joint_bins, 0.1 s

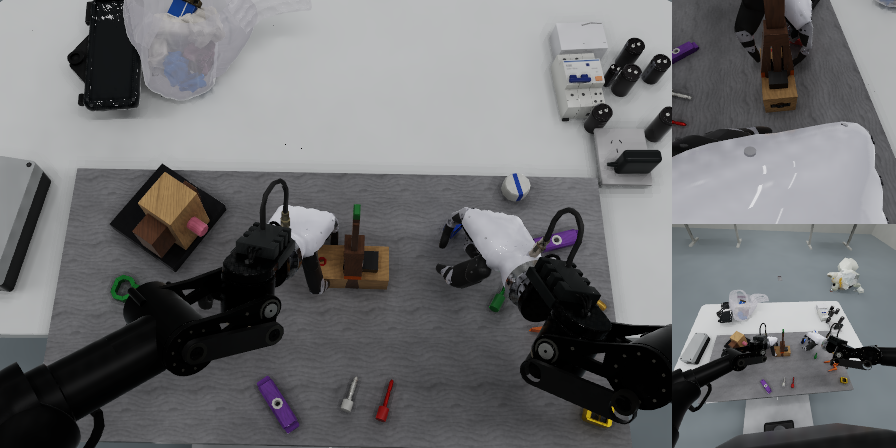R joints 73 -38 -18 94 -51 -23 -28, 440 -129 121, 9 76 -65, 99 -12 0, 23, tips -56 114 185, -63 163 203, -63 120 151, -83 124 141, -103 129 132. L joints -54 1 -17 -61 85 -14 36, 443 19 64, -23 -47 -85, 97 -16 -17, 52, tips 35 104 188, 38 190 198, 43 127 147, 64 131 139, 85 135 132. Camera 150 3 977, 36 1 -93, 2 -100 0

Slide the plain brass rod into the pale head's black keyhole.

127 123 126 130 128 125 124 55 128 128 128 128 128 128 128 128 128 128 128 128 128 128 128 128 128 128 128 128 128 128 15 128 128 128 128 128 128 128 128 128 128 128 128 128 128 128
